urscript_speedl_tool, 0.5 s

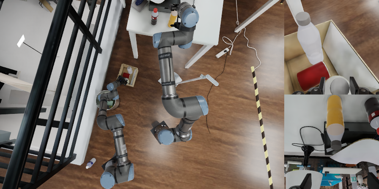R 248 789 658, 5 65 76, -100 0 7, 88. L -206 1642 359, 45 77 45, 71 0 -70, 44. Camera 1837, 0 99 10, 100 0 0

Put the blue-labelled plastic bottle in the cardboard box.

speedl(in_tool([0.000, 0.000, 0.000, 0.00, 0.00, 0.00]), a=5) # right
rq_move(0) # right
speedl(in_tool([-0.001, 0.001, -0.077, 0.00, 0.00, 0.00]), a=5) # left
rq_move(87) # left
